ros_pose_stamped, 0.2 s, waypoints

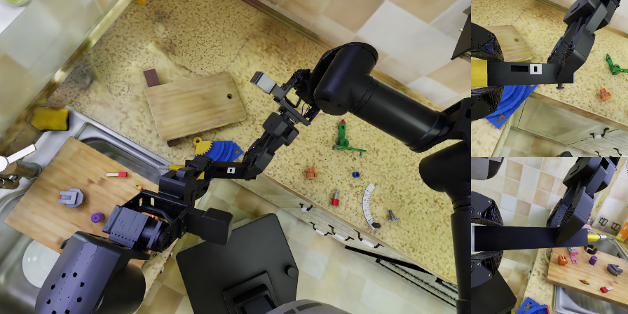R 399 -53 204, -47 77 -43, 54 -14 -83, 32. L 436 32 214, 28 -59 -76, -76 35 -55, 32. Camera 363 79 799, 13 -20 -97, -36 -92 14
right_pose: {position: {x: 0.3990, y: -0.0531, z: 0.2044}, orientation: {x: -0.753, y: -0.385, z: 0.041, w: 0.532}}
right_gripper: {position: 0.0319}
left_pose: {position: {x: 0.4355, y: 0.0316, z: 0.2137}, orientation: {x: 0.452, y: -0.821, z: 0.348, w: 0.022}}
left_gripper: {position: 0.0319}

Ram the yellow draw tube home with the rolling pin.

right_pose: {position: {x: 0.3991, y: -0.0533, z: 0.2041}, orientation: {x: -0.753, y: -0.385, z: 0.040, w: 0.532}}
right_gripper: {position: 0.0000}
left_pose: {position: {x: 0.4353, y: 0.0314, z: 0.2137}, orientation: {x: 0.450, y: -0.822, z: 0.349, w: 0.018}}
left_gripper: {position: 0.0454}
